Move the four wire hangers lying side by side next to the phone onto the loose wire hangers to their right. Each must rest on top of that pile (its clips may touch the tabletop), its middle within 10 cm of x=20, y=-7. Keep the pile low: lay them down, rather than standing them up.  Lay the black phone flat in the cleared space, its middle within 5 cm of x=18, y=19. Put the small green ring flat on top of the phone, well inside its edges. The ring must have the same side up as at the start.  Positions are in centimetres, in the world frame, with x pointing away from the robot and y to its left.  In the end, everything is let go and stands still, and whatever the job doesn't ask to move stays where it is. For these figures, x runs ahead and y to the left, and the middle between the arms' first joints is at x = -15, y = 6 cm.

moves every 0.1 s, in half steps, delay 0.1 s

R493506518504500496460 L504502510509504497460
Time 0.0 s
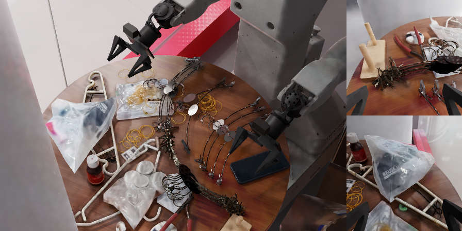C554 R459828542435535432428501570089e573819654 L549832459435537434429500571089e657819575

R486516538510500493460 L509508521519506493460
R476524570516498488469 L520510536530512488460
R473530590520496483490 L529512547540514484470
R468530594522498485500 L533516554544516480485
R477526577517498486500 L530514554546518481500
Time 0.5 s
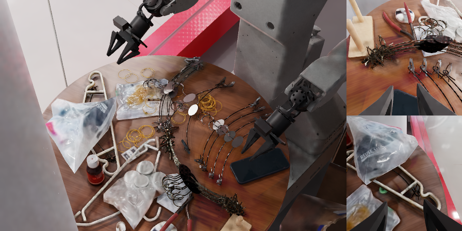C554 R452833558438548438429500570043e570818660 L553834467434559453435488575025e660818572

R490518548512498489500 L529512553544518483500
R494512531509498492500 L538516560551522476500e698412238
R501506513504498496500 L546524580566528470500e699384202
R503504503e488494517 L559530599580534462500e691358176
Re488494517 L568538615592538454500e677334153
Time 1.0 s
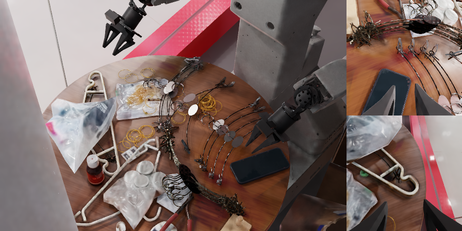C554 R449837568442557441429500570043e566816666 L555835473434568470440475576023e674815556

L578546628602544447500e660308129
L573562632602544447500e628316145
L571580635599542444500e598330166
L568586620589538445500e579340192
L567588605578532448500e559350220
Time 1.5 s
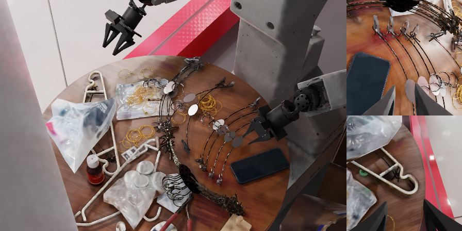C554 R449837568442557441428500570043e565815668 L553837483434575493448461576023e686807533

Re491496511 L567578582565526452500e546364259
Re491496511 L569566561552520456500e537380299
L567554541540514461500e528398338
L557542525530508468500e520418376
L545530509519504476500e513440413
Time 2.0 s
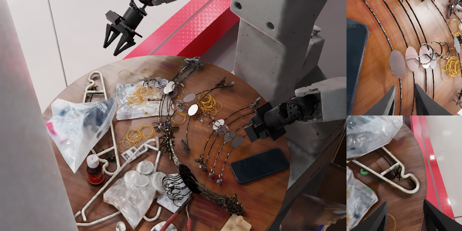C554 R450837567443557441428499569043e564815669 L557844494446582520450450571023e691796510

L528516498509502486500e507464449
L509506489
L497502497
hold
hold
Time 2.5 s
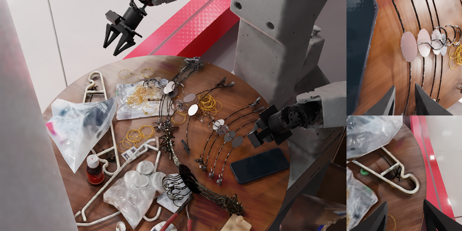C554 R450837567443557441428500570043e564815669 L562847494454585526447450569023e693788500

hold
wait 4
L496510507
L488518514
L478532524500496500500e483504480
L470538523e478504474
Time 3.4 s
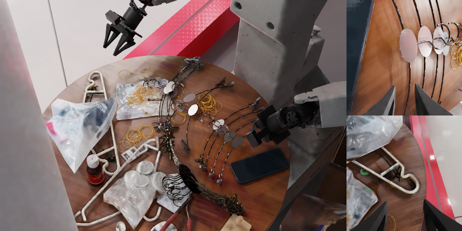C554 R450837567443557441428500570043e564815669 L560852499453584526446449567023e691790501

L479530507
L479518487
L483512497e485492467
L489510505e490480457
L497500491
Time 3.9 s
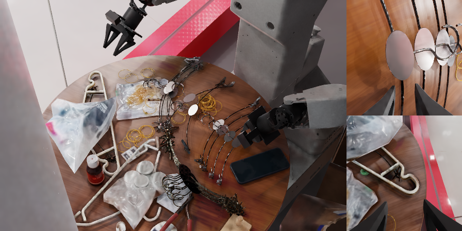C554 R450837567443557441428500570043e564815669 L556858503453584526446449566023e688792498

L496494473
L499496490
hold
hold
L500500500500500500476
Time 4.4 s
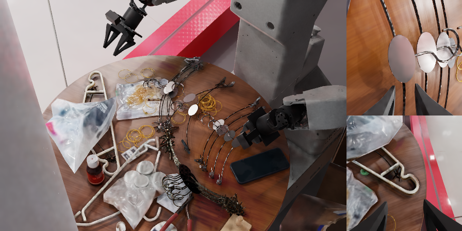C554 R450837567443557441428500570043e564815669 L556858500453585525446450567023e687790494

L500500500500500500476
L500500500500500500490
hold
hold
hold
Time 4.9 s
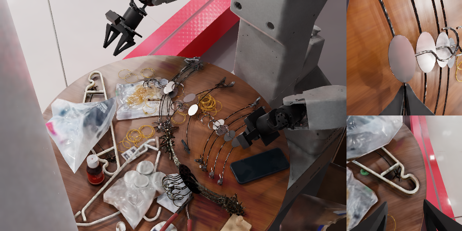C554 R450837567443557441428500570043e564815669 L556858500453585525446450567002e687789494

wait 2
L500474500
L500448500
L485414517e497470459
L471394533500504503498e484474452
L436424564500510506498
L409464581498512507498
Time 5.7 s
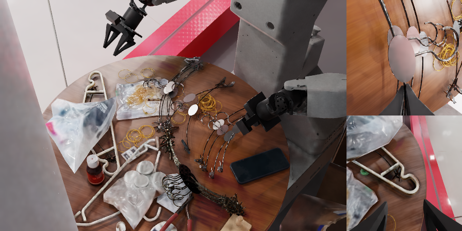C554 R450837567443557441428500570043e564815669 L554843505455586525445451568002e685787489

L393494614504512507498e392600520
L384496633507514507498e377596518
L374490626503514509498e362592515
L366484617501512510498e352588519
L367486624503514509498e347580525
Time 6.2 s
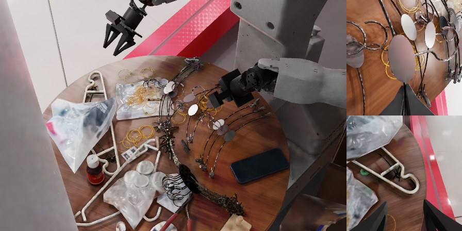C554 R450837567443557441428500570043e564815669 L535843528456584531452449572002e665803492

L371490632503514509498e344566522
L380490620503512509498e349544504
L389488606503512509498e354528493
L412486573501508507498e384512486
L435486545500504506498e415504487
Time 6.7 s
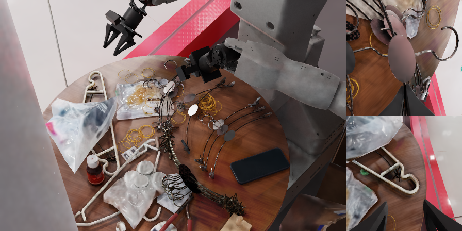C554 R450837567443557441428500570043e564815669 L514844553457582537460446574002e639814494

L464488515
L487494498
hold
hold
hold
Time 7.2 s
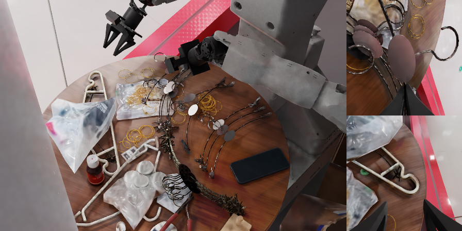C554 R450837567443557441428500570043e564815669 L507843557455581537463445575002e629815492

L497508500
L497516503501502501498
L497534503e492488477
L497546506503504500498e491486476
L493544496503504500498
L485532484
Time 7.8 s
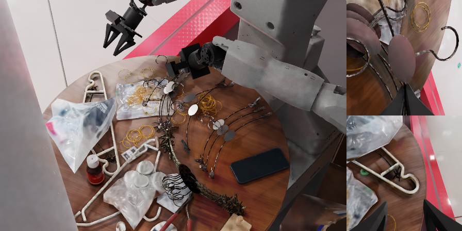C554 R450837567443557441428500570043e564815669 L508850560456580540464443574002e628814490

L493524496
L499516501e492492486
L500506506e492490483
L496498498
L497496494
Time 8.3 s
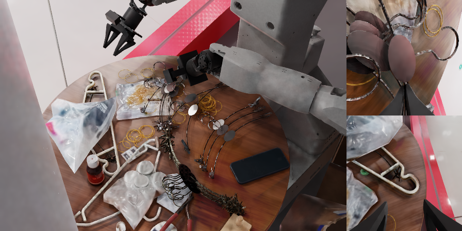C554 R450837567443557441428500570043e564815669 L506856559456580540464443574002e627813489

hold
hold
hold
hold
L497498500503502500522
L499500499501502501522
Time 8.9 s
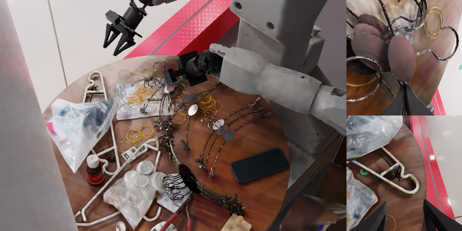C554 R450837567443557441428500570043e564815669 L506855558456580540464443574005e627812488

L499500499500500500516
hold
hold
hold
hold
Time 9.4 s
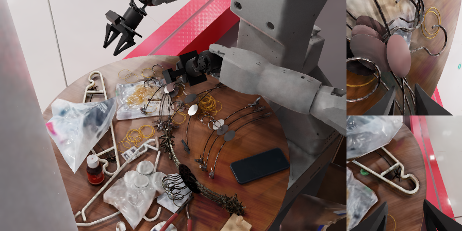C554 R450837567443557441428500570043e564815669 L506855558456580541465443574023e628812488

L513480490
L525458479
L552440445497498500500
L573436420496496498500
L593460395494490497500e605420425
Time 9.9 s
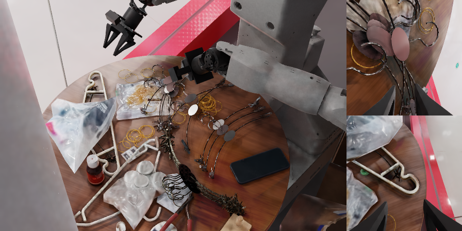C554 R450837567443557441428500570043e564815669 L512846553456580541464442573023e634808484

L604484383494488497500e620408429
L614494377494484494500e636396437
L626496363494482494500e650380445
L638492352493480496500e662362453
L649492343493480493500e671344461
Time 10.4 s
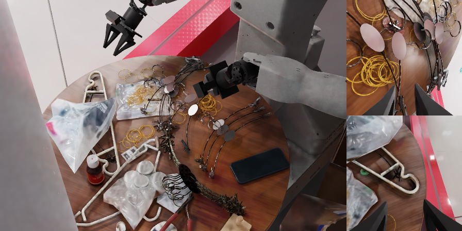C554 R450837567443557441428500570043e564815669 L529842533454581535458445572023e654793472

L665494334493478493500e676324470
L664492332493478493500e669316477
L645492353493482493500e643334485
L626512368493484493500e616362491
L606532385493484493500e591392499
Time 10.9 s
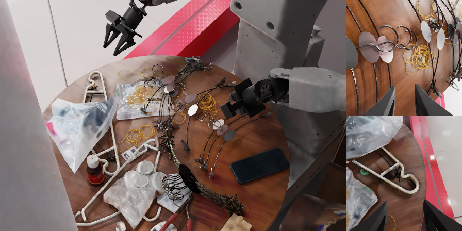C554 R450837567443557441428500570043e564815669 L546841513453583530451447569023e673775468

L571542421494488494500e554438504
L536546463496494496500e520486506
L506526494
L491504514
L497498508
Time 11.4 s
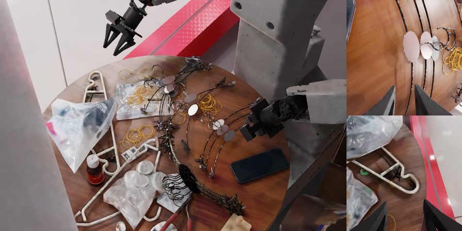C554 R450837567443557441428500570043e564815669 L557848500453585524445451568023e682765468

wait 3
L494510508
L488520514
L480534522
L475544524500498497500
L478538518
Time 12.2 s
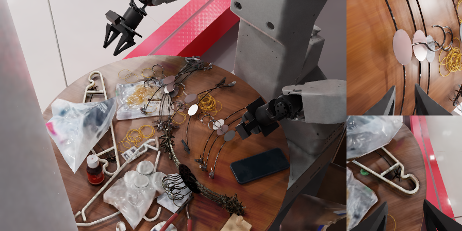C554 R450837567443557441428500570043e564815669 L554852504453585525445450567023e680770469

L481528515
L489518505
L494516500
L497508500
L499504501
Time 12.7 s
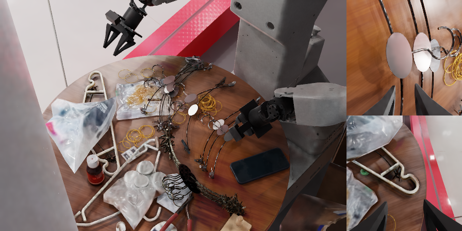C554 R450837567443557441428500570043e564815669 L550857506453585524445450567023e676776471

hold
hold
hold
hold
L501504499500500500477
L503504497500500500477
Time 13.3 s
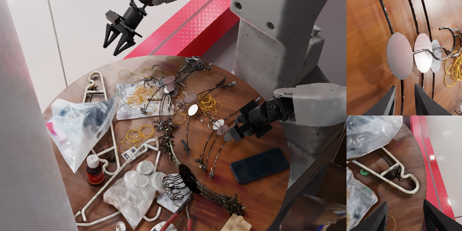C554 R450837567443557441428500570043e564815669 L550857506453585524445450567016e676776471

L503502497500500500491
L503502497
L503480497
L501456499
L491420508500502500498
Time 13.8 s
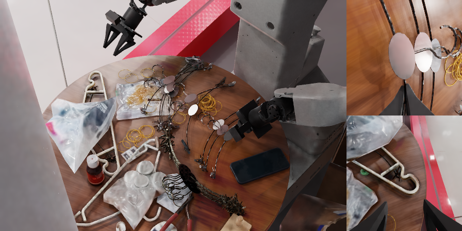C554 R450837567443557441428500570043e564815669 L551856507454585525444450566002e676776470

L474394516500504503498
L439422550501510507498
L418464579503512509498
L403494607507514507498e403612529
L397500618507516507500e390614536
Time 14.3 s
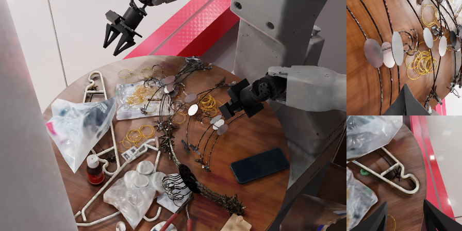C554 R450837567443557441428500570043e564815669 L541841516453584527448449569000e669780469

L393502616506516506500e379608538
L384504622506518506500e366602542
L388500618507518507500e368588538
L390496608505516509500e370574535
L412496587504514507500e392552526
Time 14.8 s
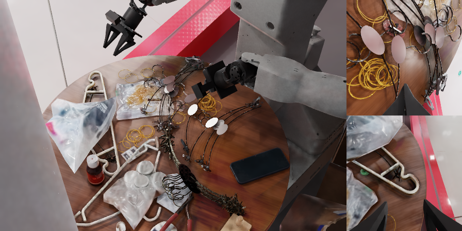C554 R450837567443557441428500570043e564815669 L524843537454581536456444571000e650798476

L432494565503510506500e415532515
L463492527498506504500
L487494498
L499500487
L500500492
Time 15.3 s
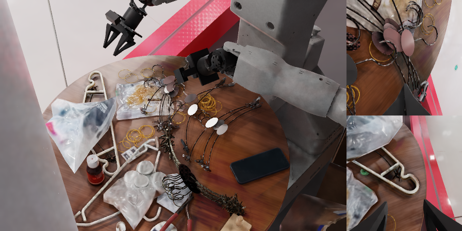C554 R450837567443557441428500570043e564815669 L514843549454579540463442572000e636805479

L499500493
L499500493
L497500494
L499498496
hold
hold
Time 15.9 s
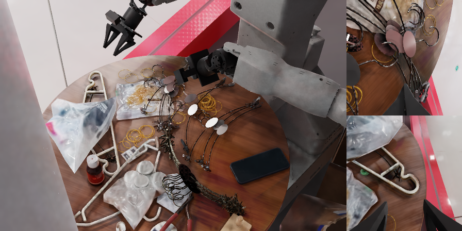C554 R450837567443557441428500570043e564815669 L514843548454579539463442573000e636804478

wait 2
L512502486499498499524
L525502474499498499524
L549506447496496496518
L565506432494496494500e567446458
L578510420493496493500e580434457
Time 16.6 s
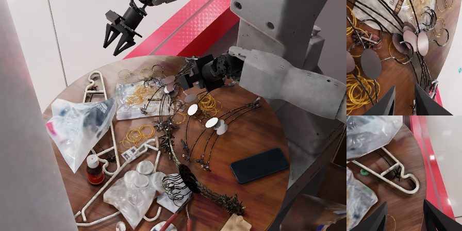C554 R450837567443557441428500570043e564815669 L519843540454581536460444573023e642800475

L581512414493494493500
L578508414493494493500
L578508420493496493500
L571510435494496494500
L561510448497496494500
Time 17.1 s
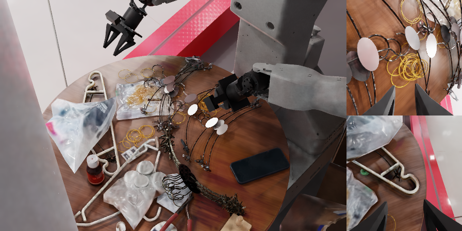C554 R450837567443557441428500570043e564815669 L537844520456585530455451574023e660784467

L545508466
L530504479499500499500
L516502493
L508502500
L503502506
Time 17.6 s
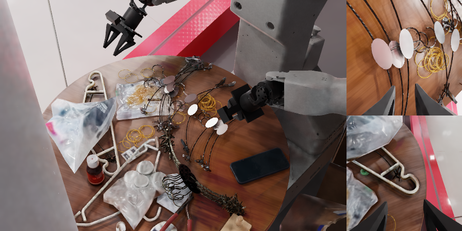C554 R450837567443557441428500570043e564815669 L545845512458587527452454575023e669776466

L501500507
L503500506
L503500506
hold
hold
hold
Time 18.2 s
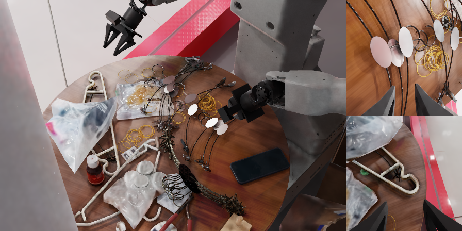C554 R450837567443557441428500570043e564815669 L545845512458586527453453575023e669777466

hold
L498506504494500494500
L496510507489500491500
L485512519479502487500
L481516529469502482500
L471520533472502485500
L465524533479504490500e310404377
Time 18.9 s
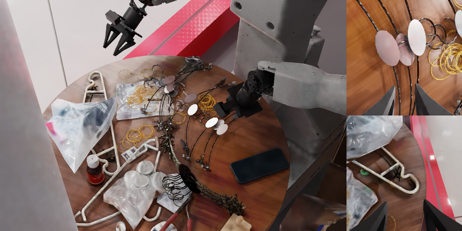C554 R450837567443557441428500570043e564815669 L545850516470595512448473581023e661783467

L476532501480500491500e340400385
L475538480476498492500e362418405
L479540475479498492500e381432422
L483538483483500494500e402448441
L486530477485500495500e425456453
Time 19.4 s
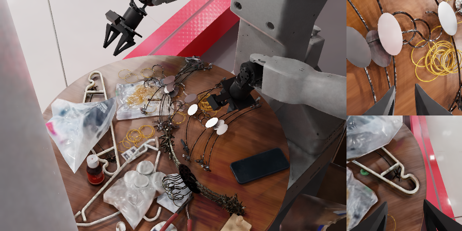C554 R450837567443557441428500570043e564815669 L542853521472595510449476583023e648780460

L486520474486500497500e446466466
L492516474490498498500e468480481
L496508484
L494500494
L500502497
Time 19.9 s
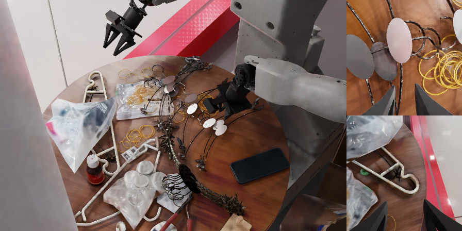C554 R450837567443557441428500570043e564815669 L540856519473596504449482584023e639776455

hold
hold
hold
L502502496500500500488
L503504494500500500488
L502504493500500500494
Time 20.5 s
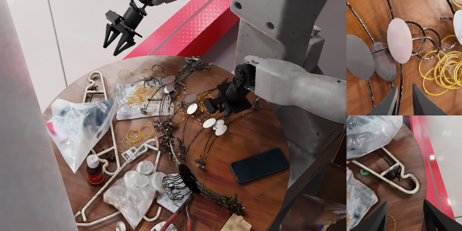C554 R450837567443557441428500570043e564815669 L540856518473596504449482584014e639776455

L503504494e517514512
L502504496e515516513
L507506502
L508508503
L503502500
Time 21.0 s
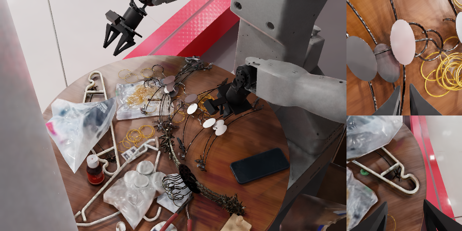C554 R450837567443557441428500570043e564815669 L540857518472596504449482584011e642777456

hold
hold
L500500497499500499489
L500502497499500499489
Le506506506
Le508506506
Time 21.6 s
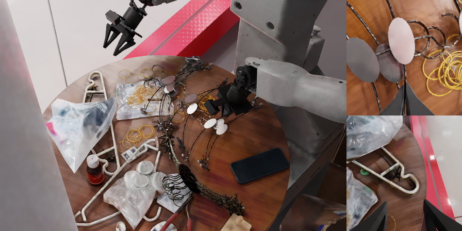C554 R450837567443557441428500570043e564815669 L541857518473596504449482584002e642777456

L506502494e515508507
L509500492e522506509
L516500488
L524500485
L525484479
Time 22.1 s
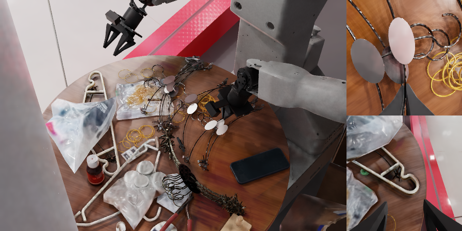C554 R450837567443557441428500570043e564815669 L542857516473596504448482584002e645777456

L525472476e544484502
L506428494501500501498e508454476
L490392515504498504498
L449406565511502512498e423456457
L399412594515500524498e403508482
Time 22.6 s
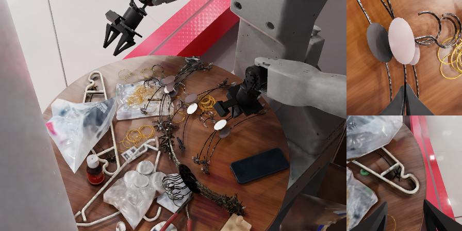C554 R450837567443557441428500570043e564815669 L548851515476597505447482583002e648773455

L373438622519502529498e392558512
L384478645522504526498e396590539
L415508637522504517498e417592549
L427516617519502515498e432582551
L443504582514502512498
